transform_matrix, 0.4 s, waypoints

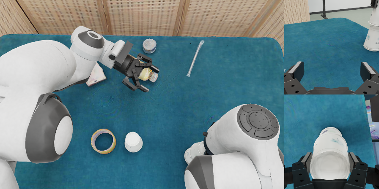R 333 -194 177, 0 0 -100, -98 19 0, 53. L 589 -7 130, -34 -88 -32, -93 36 0, 85. Camera 212 -7 860, 40 4 -92, 9 -100 -1
right matrix: -0.191 -0.982 0.002 0.333 -0.982 0.191 -0.002 -0.194 0.001 -0.002 -1.000 0.177; gripper: 0.053
left matrix: -0.116 -0.933 -0.340 0.589 -0.300 0.359 -0.884 -0.007 0.947 0.000 -0.322 0.130; gripper: 0.085

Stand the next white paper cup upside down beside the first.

right matrix: -0.193 -0.981 -0.001 0.364 -0.981 0.193 -0.004 -0.081 0.004 0.000 -1.000 0.184; gripper: 0.013
